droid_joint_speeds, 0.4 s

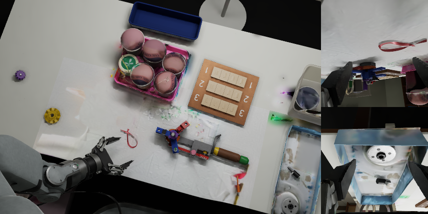R joints -50 15 -65 105 -100 -20 -34, 189 -370 54, 50 -1 -87, 0 100 -1, 73. L joints 15 -40 110 -88 124 35 28, 259 188 41, 54 -54 -64, 70 71 0, 79. Camera 142 42 1317, 22 6 -97, 26 -97 0

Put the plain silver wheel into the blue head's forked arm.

[0.01, 0.05, 0.01, -0.06, 0.01, 0.02, 0.02, 0.27, 0.02, 0.02, -0.04, 0.00, 0.01, -0.02, -0.01, 0.20]
